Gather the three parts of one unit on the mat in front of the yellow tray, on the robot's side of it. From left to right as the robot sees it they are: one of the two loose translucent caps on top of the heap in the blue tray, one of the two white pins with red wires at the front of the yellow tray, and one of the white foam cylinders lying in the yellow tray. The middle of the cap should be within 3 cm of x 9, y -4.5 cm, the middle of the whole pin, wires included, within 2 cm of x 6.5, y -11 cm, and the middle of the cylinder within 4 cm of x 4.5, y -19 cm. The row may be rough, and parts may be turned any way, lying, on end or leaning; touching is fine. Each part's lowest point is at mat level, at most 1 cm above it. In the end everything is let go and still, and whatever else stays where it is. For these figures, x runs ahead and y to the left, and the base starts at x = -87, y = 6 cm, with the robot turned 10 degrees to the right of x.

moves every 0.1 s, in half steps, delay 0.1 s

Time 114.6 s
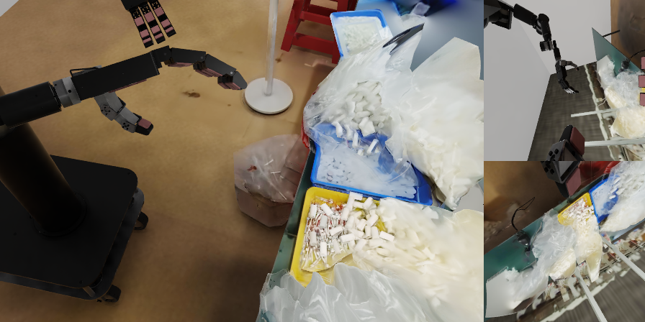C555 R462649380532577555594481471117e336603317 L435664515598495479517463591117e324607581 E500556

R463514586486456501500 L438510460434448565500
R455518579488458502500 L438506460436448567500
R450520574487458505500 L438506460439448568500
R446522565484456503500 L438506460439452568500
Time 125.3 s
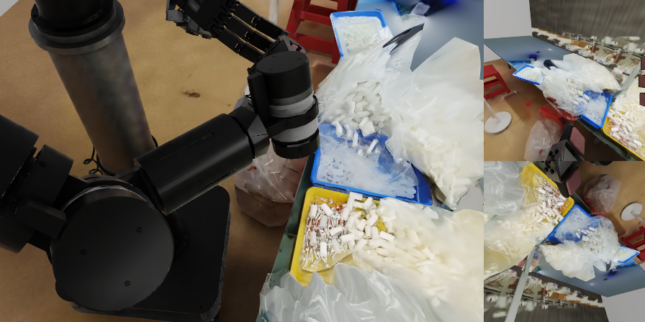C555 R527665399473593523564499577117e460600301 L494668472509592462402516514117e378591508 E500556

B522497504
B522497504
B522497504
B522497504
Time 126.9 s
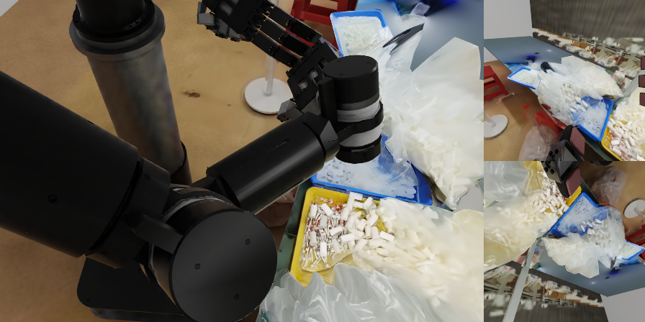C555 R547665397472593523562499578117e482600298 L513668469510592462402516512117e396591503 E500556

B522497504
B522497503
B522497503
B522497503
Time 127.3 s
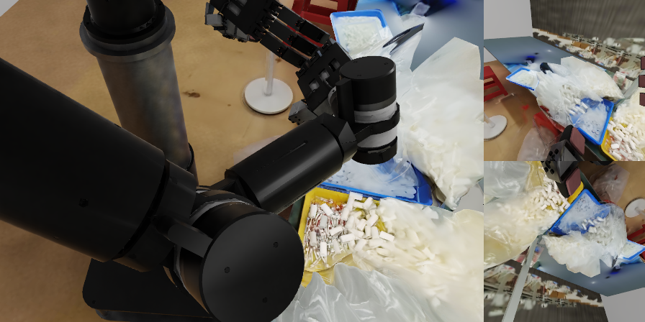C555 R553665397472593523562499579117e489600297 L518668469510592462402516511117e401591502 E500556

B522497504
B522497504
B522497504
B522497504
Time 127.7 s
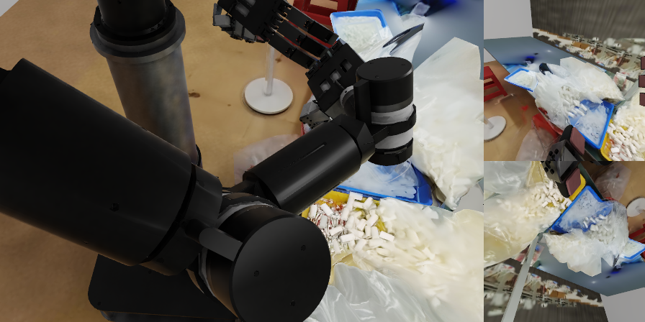C555 R558665396472593522561499579117e494600297 L523668468511592462402516511117e406591501 E500556

B522498504
B522498503
B522498503
B522498503
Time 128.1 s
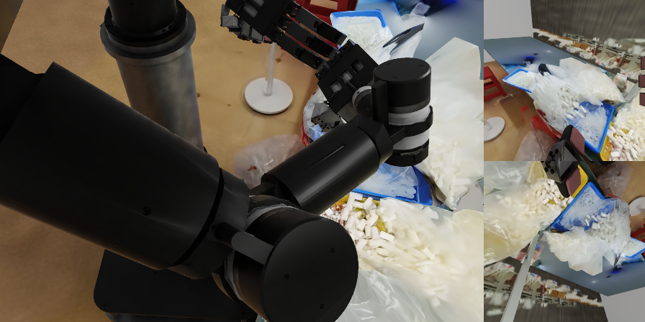C555 R563665396472593522561499579117e499600296 L527668468511592462402516510117e410591500 E500556

B522498504
B522498504
B523498504
B523499504
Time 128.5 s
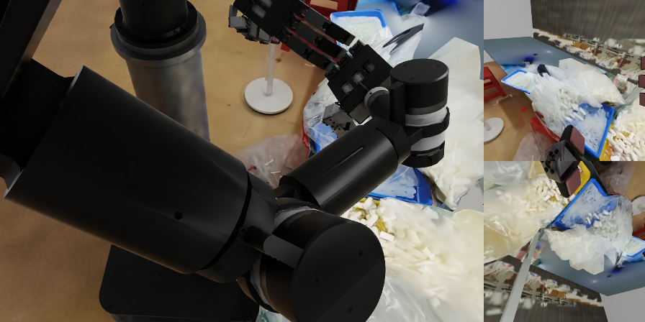C555 R568665396472593522560499580117e505600295 L532668467511592463402516509117e415591498 E500556

B523499503
B522499503
B522499503
B522498504
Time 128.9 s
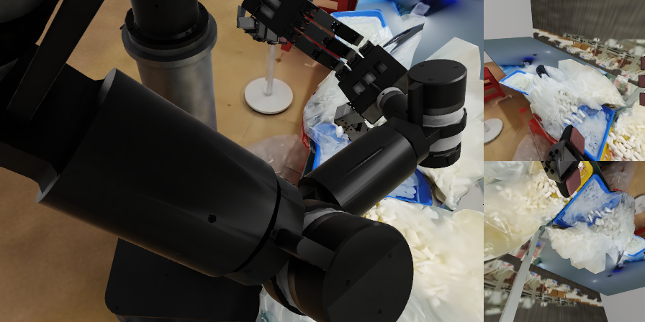C555 R574665395472593522560499580117e511600295 L537668467511592463402516509117e419591497 E500556

B522498504
B522498504
B522498504
B522499504
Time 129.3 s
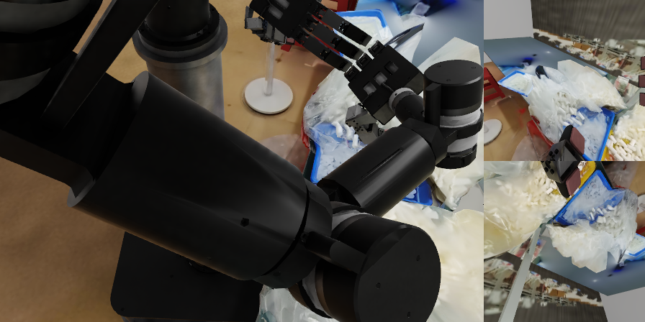C555 R579665395472593522560499580117e517600294 L541668466511592463402516508117e424591496 E500556

B523499503
B523499503
B523499503
B523499504
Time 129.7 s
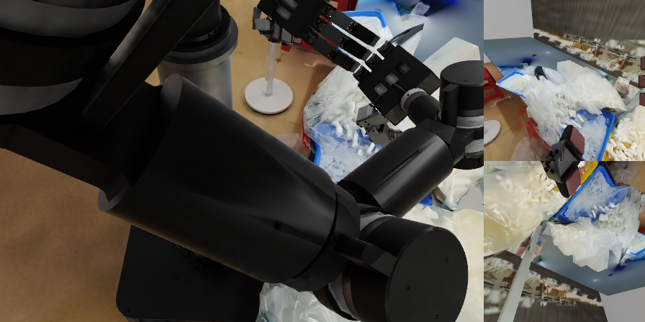C555 R583665395472593522559499581117e522600293 L545668466512592463402516508117e428591495 E500556

B523499503
B523498503
B521498502
B519498502
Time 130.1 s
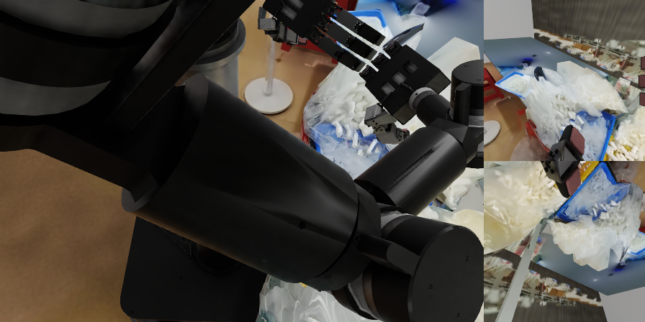C555 R586665396471593521559499581117e526600294 L548668466512592463401516507117e431591495 E500556

B517498501
B512499501
B507500501
hold
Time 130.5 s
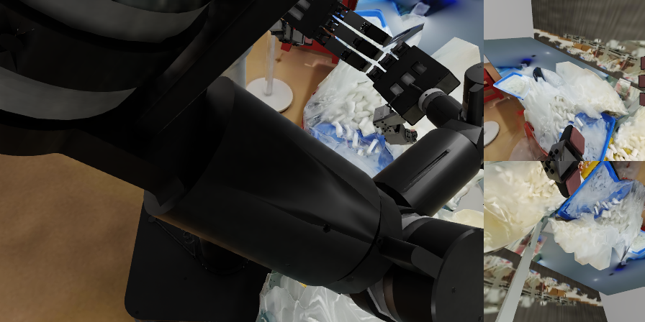C555 R591665395471593521559499581117e530600293 L552668465512592463401516507117e434591494 E500556

hold
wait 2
R500514500e500514500 L500514500e500516500
R500528500e500528500 L500528500e500530500
R500536500e498534502 L500538500e502534500
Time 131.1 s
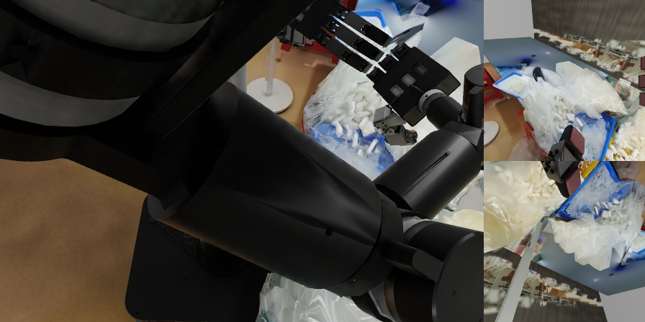C555 R591667395471593521558499581117e530602293 L553670465512592463401516507117e435593494 E500556

R498534502e498534502 L502536500e502534500
R498536502e500536500 L500536502e500536500
R500536500e500536500 L500534502e500536500
R500536500e500534500 L500534500e500536500
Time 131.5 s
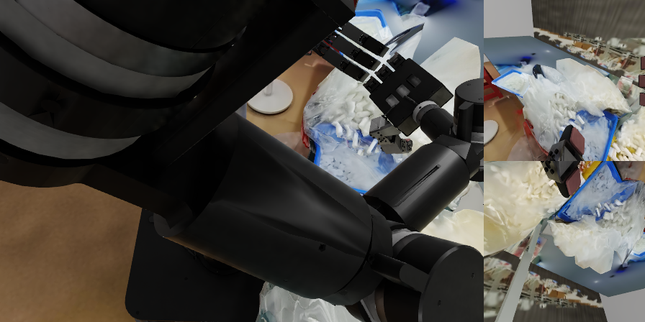C555 R591674395471593521558499581117e530608293 L553677466512592463401516507117e435600494 E500556

R500536500e500534500 L500536500e500536500
R500534500e500536500 L500536500e500536500
R500534500e500536500 L500536500e500536500
R500536500e500534500 L500536500e500536500
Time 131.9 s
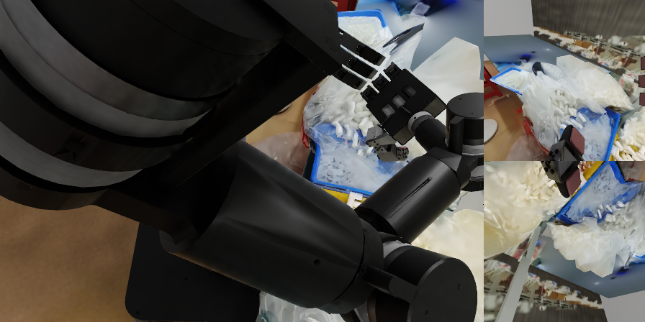C555 R591681395471593521558499581117e530615293 L553684466512592463401516507117e435607494 E500556

R500536500e500534500 L500536500e500536500
R500536500e500536500 L500534500e500536500
R500536500e500536500 L500534500e500536500
R500536500e500536500 L500536500e500536500
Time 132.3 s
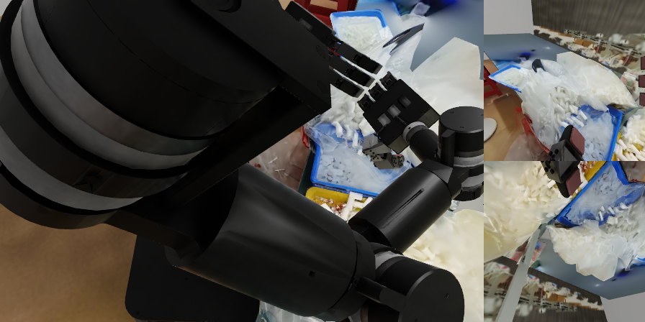C555 R591688395471593521558499581117e530622293 L553691466512592463401516507117e435614494 E500556

R500534500e500534500 L500536500e500536500
R500534500e500534500 L500536500e500536500
R500536500e500534500 L500536500e500536500
R500536500e500536500 L500536500e500536500
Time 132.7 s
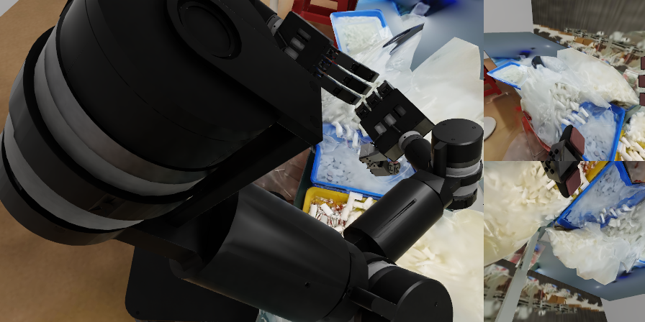C555 R591695395471593521558499581117e530629293 L553698466512592463401516507117e435621494 E500556

R500536500e500536500 L500534500e500536500
R500536500e500536500 L500534500e500536500
R500536500e500534500 L500536500e500536500
R500536500e500534500 L500536500e500536500
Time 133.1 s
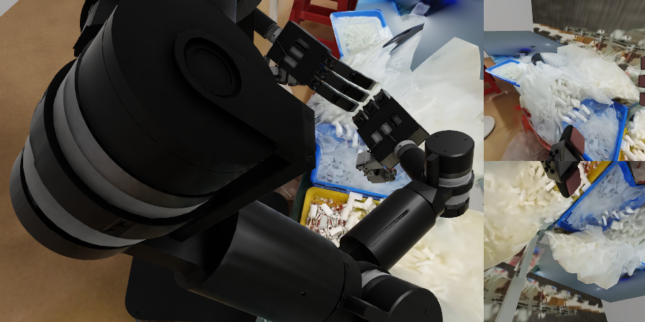C555 R591702395471593521558499581117e530636293 L553705466512592463401516507117e435628494 E500556

R500534500e500536500 L500534500e500536500
R500534500e500536500 L500536500e500536500
R500536500e500536500 L500536500e500536500
R500536500e500534500 L500534500e500536500
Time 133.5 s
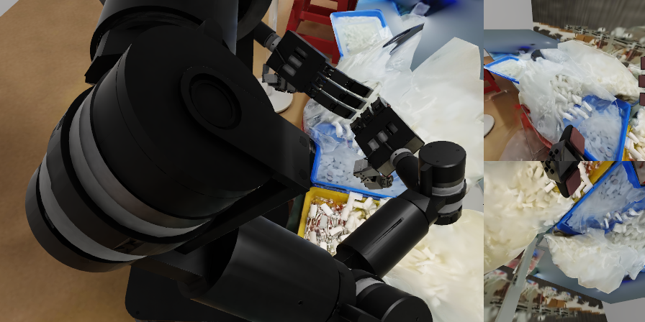C555 R591709395471593521558499581117e530643293 L553712466512592463401516507117e435635494 E500556

R500536500e500534500 L500536500e500536500
R500536500e500536500 L500536500e500536500
R500536500e500536500 L500536500e500536500
R500534500e500534500 L500536500e500536500
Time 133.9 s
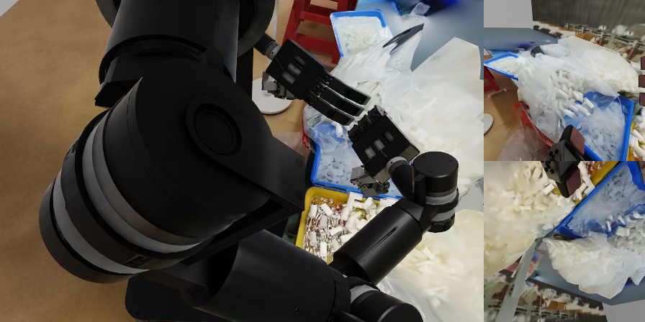C555 R591715395471593521558499581117e530650293 L553718465512592463401516507117e435641494 E500556

R500534500e500534500 L500534500e500536500
R500536500e500536500 L502534500e500536500
R500536500e500536500 L500536500e500536500
R502536500e500534500 L500536500e500536500
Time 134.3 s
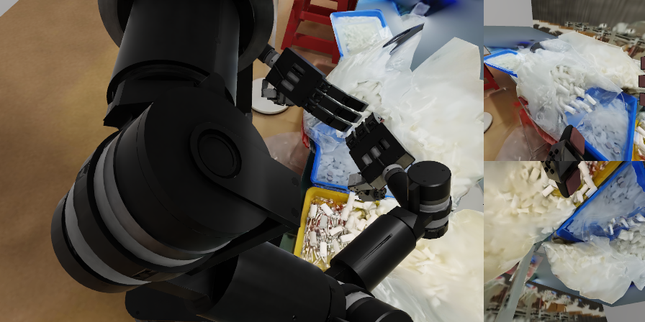C555 R591722395471593521558499581117e530657293 L553725465512592463401516507117e435648494 E500556

R502536500e500534500 L500536500e500536500
R500534500e498536500 L500536500e500536500
R498534500e498536500 L500534500e500536500
R498536500e500534500 L500534500e500534500
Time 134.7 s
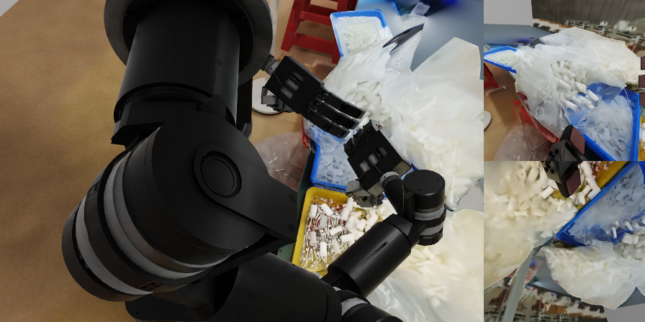C555 R591730395471593521558499581117e530664293 L553733465512592463401516507117e435656494 E500556

R500536500e500534500 L500536500e500536500
R500536500e500536500 L500536500e500536500
R500536500e500536500 L500536500e500536500
R500534500e500534500 L500534500e500536500
